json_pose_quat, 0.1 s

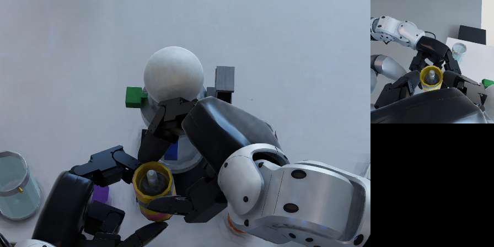R 277 30 222, -16 71 -69, 97 23 1, 36, tips -15 53 128, -16 98 125, -50 35 57. L 278 32 157, 11 -99 -11, 99 11 1, 34, tips 7 59 126, 9 102 133, 44 38 56. Camera 4 -1 863, 46 1 -89, 2 -100 0
{"right": {"position": [0.277, 0.030, 0.222], "rotation": [0.306, -0.567, -0.724, -0.248], "gripper": 0.036, "thumb": [-0.015, 0.053, 0.128], "index": [-0.016, 0.098, 0.125], "middle": [-0.050, 0.035, 0.057]}, "left": {"position": [0.278, 0.032, 0.157], "rotation": [0.498, 0.499, 0.554, -0.444], "gripper": 0.034, "thumb": [0.007, 0.059, 0.126], "index": [0.009, 0.102, 0.133], "middle": [0.044, 0.038, 0.056]}}

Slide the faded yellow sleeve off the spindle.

{"right": {"position": [0.277, 0.030, 0.225], "rotation": [0.306, -0.567, -0.724, -0.246], "gripper": 0.000}, "left": {"position": [0.277, 0.032, 0.158], "gripper": 0.000}}
